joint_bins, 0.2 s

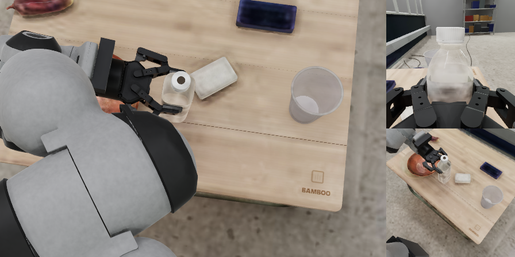R joints 27 34 11 -110 -56 76 112, 468 89 170, -1 -98 -21, -100 2 -5, 57. Camera 158 17 1047, 27 4 -96, 14 -99 0

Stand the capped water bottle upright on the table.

130 134 127 131 126 126 129 51
